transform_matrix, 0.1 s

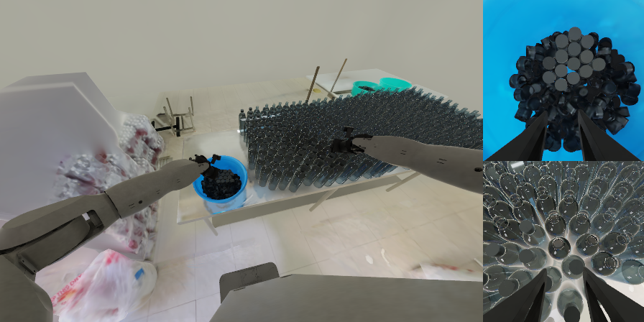R 602 -587 295, 59 -27 -76, -42 -91 0, 44. L 644 122 167, 28 -19 -94, -59 -81 -1, 35. Base. Head -11 51. Camera 168 46 853, 62 -12 -77, -20 -98 -1
right matrix: 0.690 -0.420 0.589 0.602 -0.319 -0.907 -0.274 -0.587 0.650 0.001 -0.760 0.295; gripper: 0.044
left matrix: 0.757 -0.589 0.283 0.644 -0.556 -0.808 -0.195 0.122 0.343 -0.010 -0.939 0.167; gripper: 0.035
base: 0.000 0.000 0.000
head: -0.197 0.882

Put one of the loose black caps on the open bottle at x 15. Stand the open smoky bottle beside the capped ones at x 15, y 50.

right matrix: 0.685 -0.458 0.567 0.594 -0.355 -0.889 -0.289 -0.609 0.636 -0.003 -0.772 0.294; gripper: 0.045
left matrix: 0.763 -0.602 0.234 0.646 -0.576 -0.798 -0.176 0.120 0.293 -0.001 -0.956 0.162; gripper: 0.036
base: 0.000 0.000 0.001
